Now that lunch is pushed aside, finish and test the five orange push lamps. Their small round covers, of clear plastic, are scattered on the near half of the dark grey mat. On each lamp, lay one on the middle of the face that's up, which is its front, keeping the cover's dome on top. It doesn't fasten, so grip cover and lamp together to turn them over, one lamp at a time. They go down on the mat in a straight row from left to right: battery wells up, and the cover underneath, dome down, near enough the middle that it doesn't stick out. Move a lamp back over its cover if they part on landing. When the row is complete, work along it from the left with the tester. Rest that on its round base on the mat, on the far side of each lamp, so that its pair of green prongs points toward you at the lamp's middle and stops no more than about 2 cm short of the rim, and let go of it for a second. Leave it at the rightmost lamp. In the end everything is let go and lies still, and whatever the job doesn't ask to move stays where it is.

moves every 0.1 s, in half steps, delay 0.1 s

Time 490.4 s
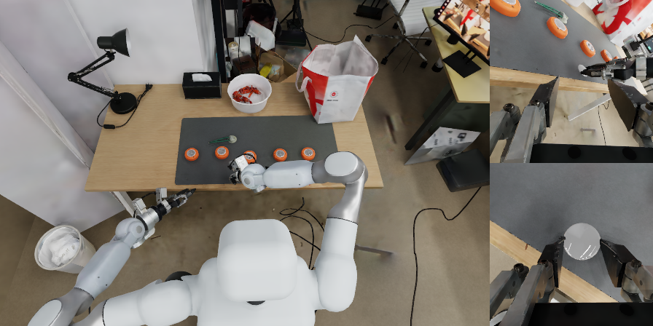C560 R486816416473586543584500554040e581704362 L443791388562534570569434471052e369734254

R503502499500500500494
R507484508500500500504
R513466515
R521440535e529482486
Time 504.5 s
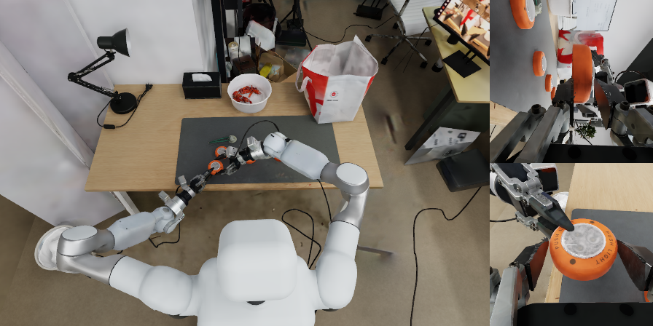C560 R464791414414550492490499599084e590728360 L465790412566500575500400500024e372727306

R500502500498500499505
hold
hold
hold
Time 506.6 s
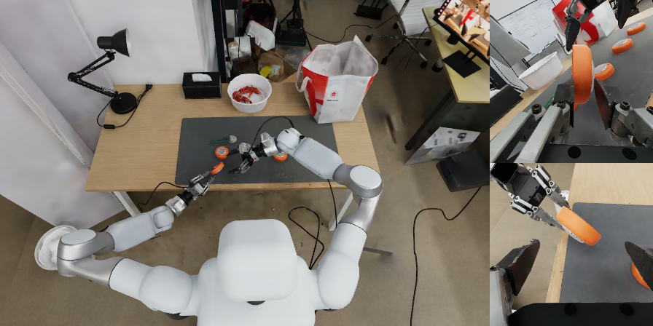C560 R477786415414550491490500600088e599725356 L466792411567503574556563446024e371730304

L493480505595500596500
L496482503588500588500e497510487
R500502509502504496500 L469500509537500552500e492502471
R501504521501510494500 L442520518496496522500
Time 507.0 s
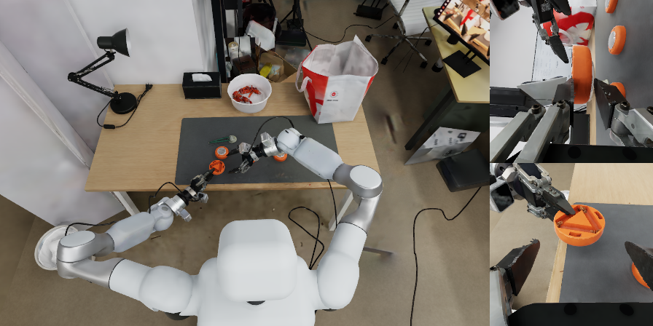C560 R477786416414550492491500600088e599725356 L465791412567503574501600496024e370730302

R500500522501510494500 L437516523488496514500
R501502530501514489500 L440514522487498513500
R498504539500518487500 L433518523484496514500
R494500535501516489500 L437514524488496514500
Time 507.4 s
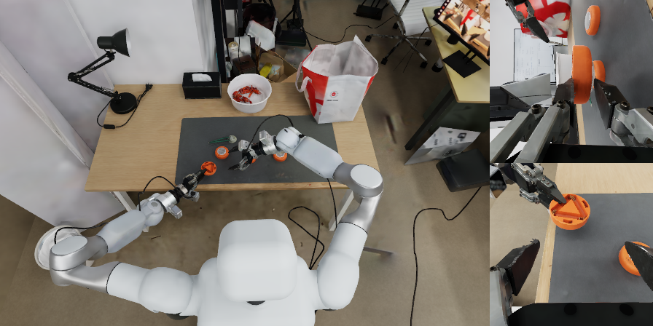C560 R478787422417556500501500600088e599723356 L454797415565519574488598485024e369728297

R494504535499516488500 L440514522488498514500
R497506541498520486500 L435520523483496516500
R495502538499518488500e485498508 L437516524487496513500
R496508545500520487500e479502510 L460518518494498508500
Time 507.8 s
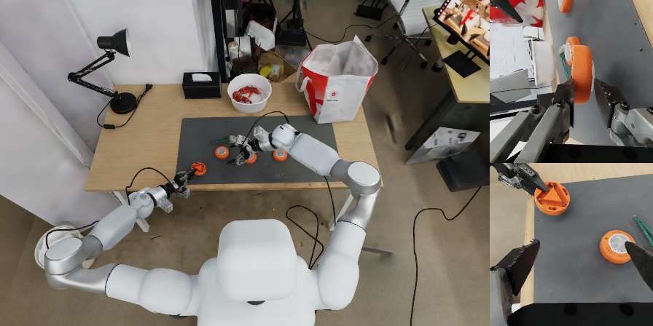C560 R478789430424564511514500599088e596721358 L442803418560535572478594472024e368726295

R497518555497524483500 L471532513497498505500
R494532548496522485500 L489536504e503518508
R495534542496518489500 L496530500e503518504
R500538531497514492500 L500518500
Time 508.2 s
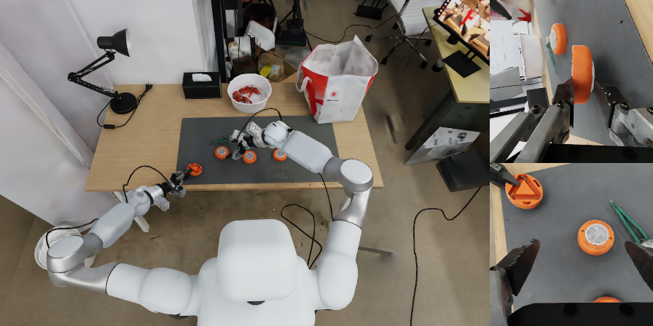C560 R478793440434572521529499596088e591721360 L437809420558539571475592470024e369727297

R500532522496512494500 L501510503
R499528515498508495500e476492508 L498504504
R496524512497506496500e476486508 L499504502
R499520511500504496500 L497504501
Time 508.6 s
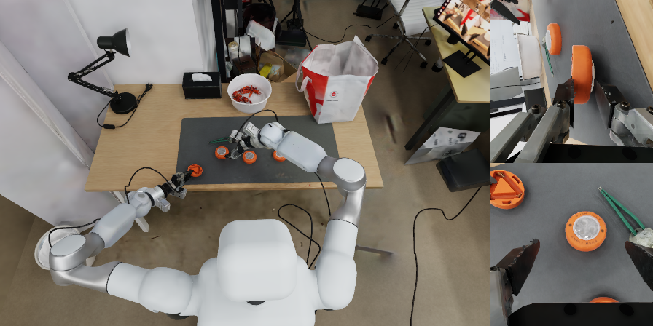C560 R478799444438575524536500593088e586722362 L437811420559539571476592470024e369728298

R500514513499504497500 L498506499
R498512508499504497500 L498506499
R499514506 L498508499
R496510503e487486503 L498512499499500502514
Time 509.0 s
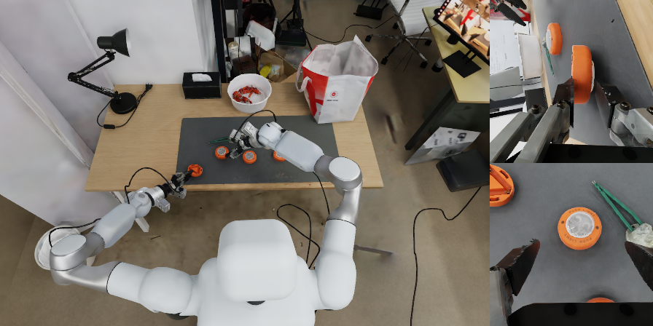C560 R478802446441576526539500592088e583721363 L437812420559538571476592470024e369728298

R497506501e487480503 L499518497499500502509
L501512498500500500506
L498506499
L499506497
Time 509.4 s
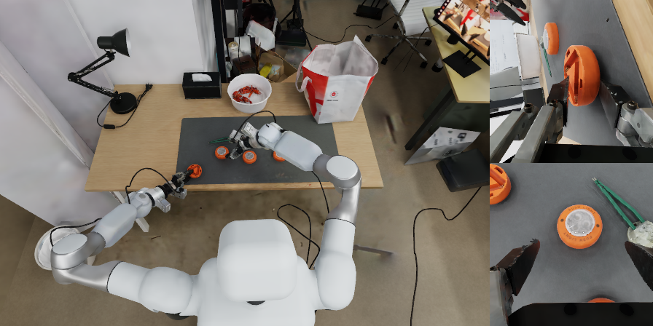C560 R478803446441577525539500592088e582720363 L437813421558539571476592470032e369729299

R496498500 L499506497
L499506497
L499506497
L499506497
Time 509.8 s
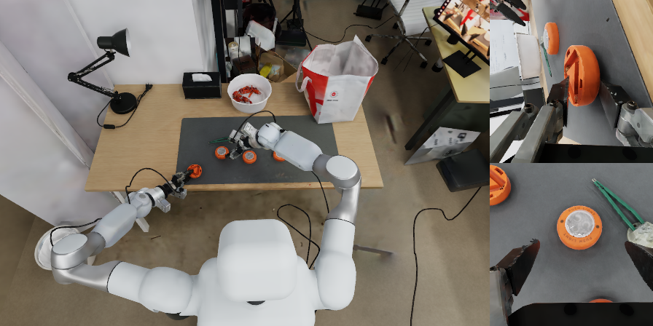C560 R478803446441576525539500592088e582720363 L437813421559538571476592470032e369729299

L499506497
L499506497
L499506497
R488514505 L492506489
R478528509 L487506482
R473540509 L479504474
R479542512 L477502471
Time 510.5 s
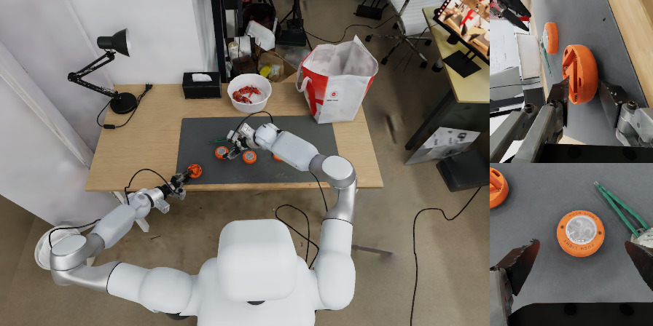C560 R474806447440576525539500592088e578721364 L436813419558538571476592470032e369728297

R479540514 L470498461
R478540513 L465492454
R481534511 L477494471
R487528509 L494494490
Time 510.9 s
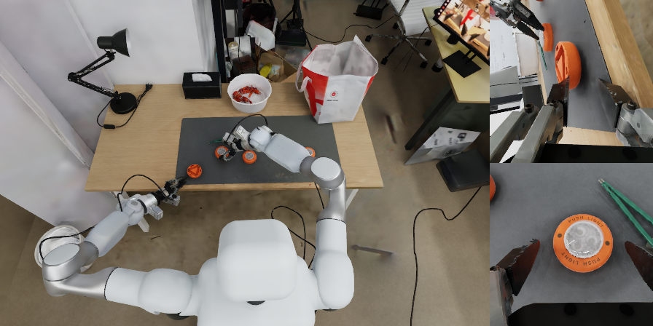C560 R469813450440576525539500592088e571726366 L430813412558539571475592469032e367727290

R496516507498502499470 L504494500
R501508503498502499470 L504494500
R504504500500502500477 L503494499
R503502499500500500491 L503494499
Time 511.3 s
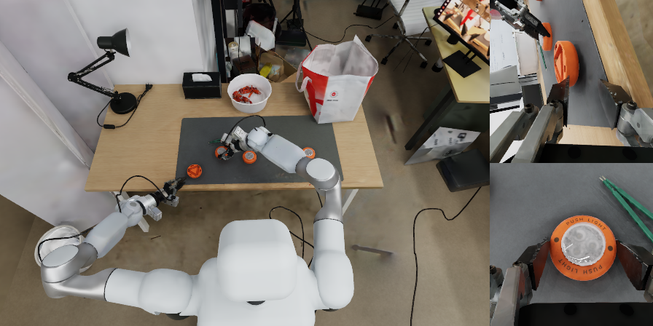C560 R468815451441576526540500592067e568728366 L430813411558539571475592469032e367727289

R503502499500500500491 L500494500
R504502502500500500491 L500496500
R501484494500498500490 L497474496506500496500
R502464487500494500490 L496452496511500492500
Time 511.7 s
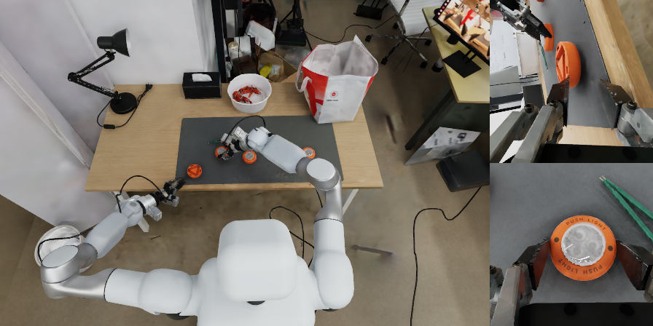C560 R468815450441577525539500592067e569726366 L430811411559537572476593471032e367726288

R499434475500488500490 L503428490518500487500
R497420465501484498490 L516410486523502480500
R496436453503480499490 L541436480520502483509
R494458444502478501490 L560468478515502487509
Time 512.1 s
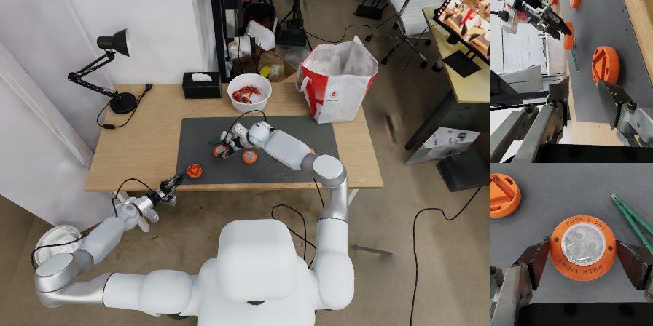C560 R467803444439577520531500595067e573721365 L431797409562522575486598483033e366725283

R498476445500480500490 L568484476512504488507
R498476445500478500490 L570488477510504489509
R497476443500476500490 L571488477510504489508
R499480448501480498490 L571488477510504489506
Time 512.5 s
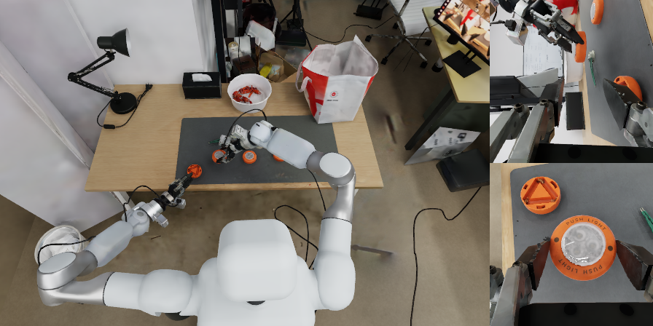C560 R466798433436576510516500599067e577715364 L443792405564510576493600493044e366726285

R500480451503480499490 L555494483508504493506e503522513
R499482453502480501490 L540496486505504494505e503520508
R501486462500484500490 L526494493504502496500
R500488469500488500490 L523496494504500497500
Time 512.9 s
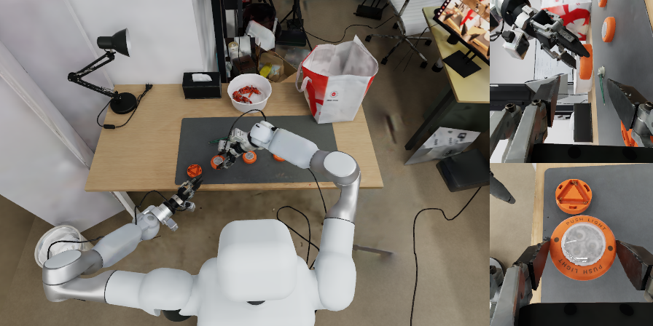C560 R466795423436576501502500600067e579712363 L453790402566502575498600499051e367729287

R499490479500492500490e510504498 L518496495
R502492483500494500490e510506498 L513500497
R499492484500494500490 L504502500
R499494484500494500490
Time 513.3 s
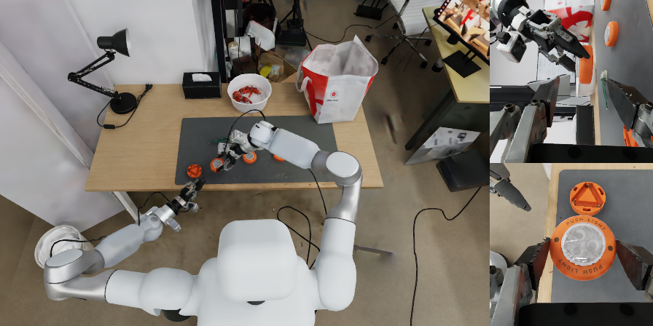C560 R466793418436577497496500600067e580711363 L456790402566500575499600500052e367730288

R498492486502494501490
R501492485500494500490
R502492487500494500490
R501494494
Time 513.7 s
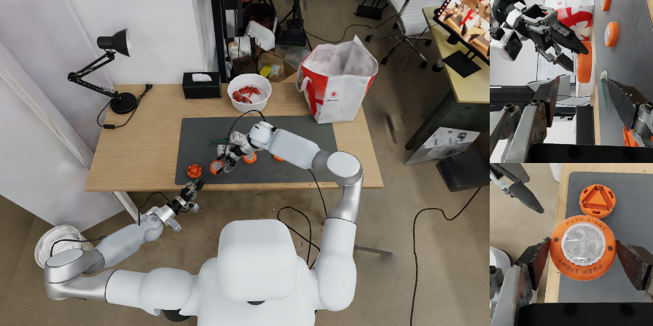C560 R466792415436576494492500600067e581711363 L456790402566500575499600500052e367730288

hold
hold
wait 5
L516498517501500498500
L532498534
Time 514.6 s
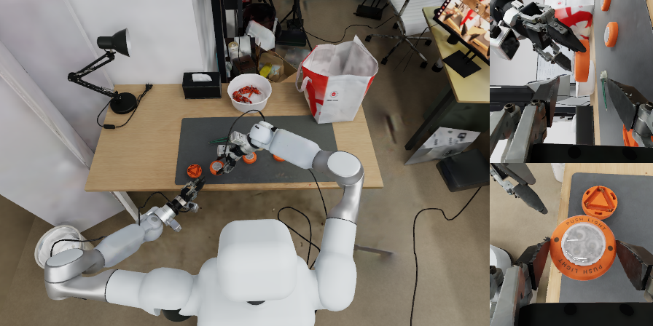C560 R466791415436576494491500600067e581710363 L456790402566500575500600500052e367731290

L541496543
L538494546
L531494537
L523494529
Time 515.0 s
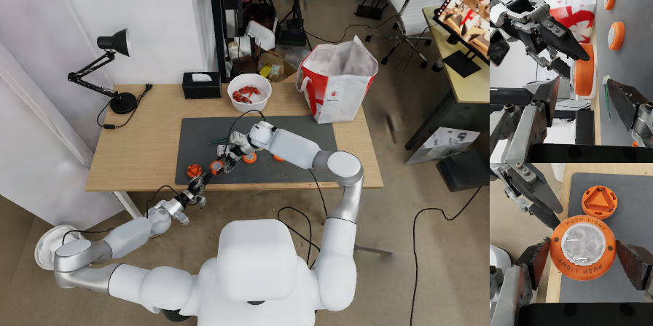C560 R466791415436576494491500600067e581710363 L464790410566500575500600500052e369734297

L510496516500500500465
L503496508500500500465
L498498504500500500475
L499498502500502500492
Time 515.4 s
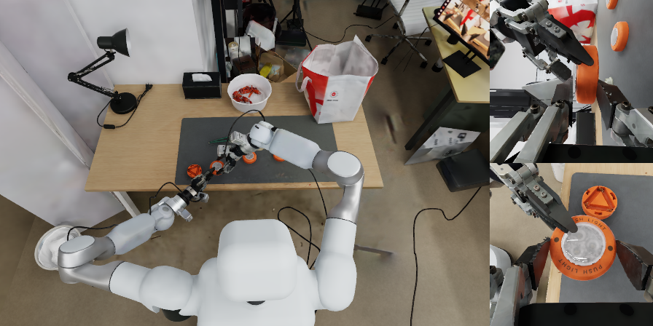C560 R466791415436576494491500600067e581710363 L466790412566500575500600500024e370735300

L499498502500502500494
L499496502502500501494
L499496502502500501494
R500500500500500500522 L500498500500500500504
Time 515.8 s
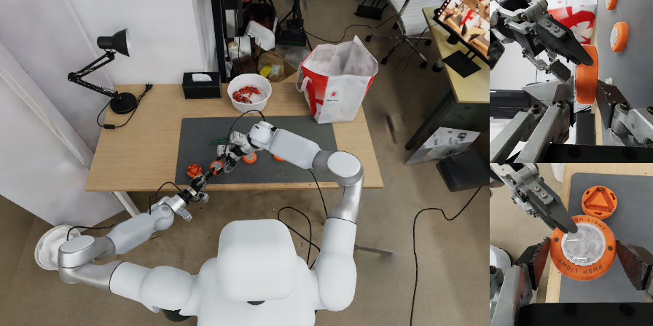C560 R466791415436576494491500600067e581710363 L466790412567500575500600500024e370735300

R500500500500500500522
R500500500500500500518
R500500500500500500505
hold
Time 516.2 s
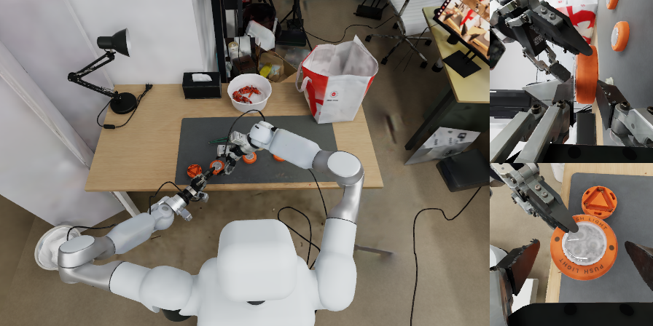C560 R466791415436576494491500600088e582710362 L466790413566500575500600500024e370735300

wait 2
R526484502
R550468503
R552464508
R551476514500506500500 L500500500476500472500
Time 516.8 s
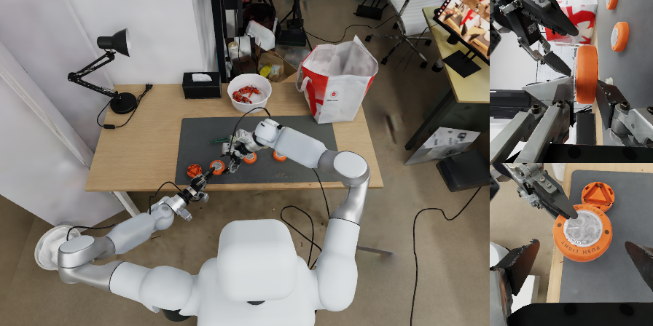C560 R472788415436576494491500600088e586708361 L466790413567500575500600500024e370735300

R556486521500512500500e546504483 L500500500452500447500
R554490522500512500500e544508484 L500502500459500453500
R547496526500516500500 L500502500457500452500
R551506532500520500500 L500504500448500443500e500514491
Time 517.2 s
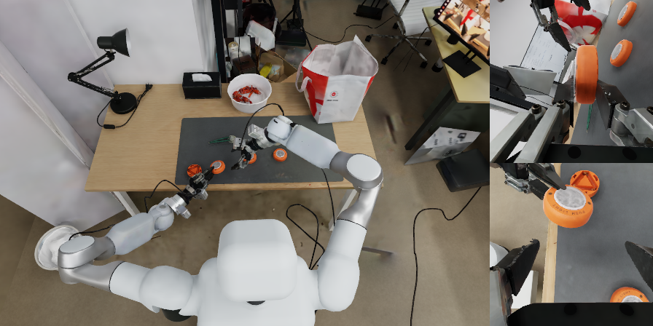C560 R484785420436577501500500600088e595708357 L466789413566500575537587468024e370736300

R547506532499520502500 L501500498457502452500e500514491
R547510532499520502500 L499502497457500452500
R550512534500522500500 L497502501450500444500
R549508531500520500500 L501502498457500452500
